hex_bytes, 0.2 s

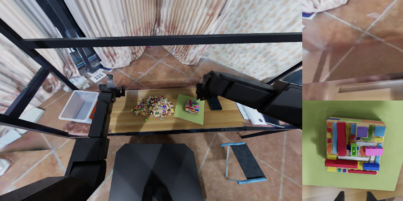R 281 486 291, -1 100 0, 97 1 -24, 18. L -241 505 396, -8 51 86, 99 14 1, 99. Base. Camera 622, 0 87 50, 100 1 0

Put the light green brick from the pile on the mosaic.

8117F87EA8028097FCD05800800800800800800022800800800
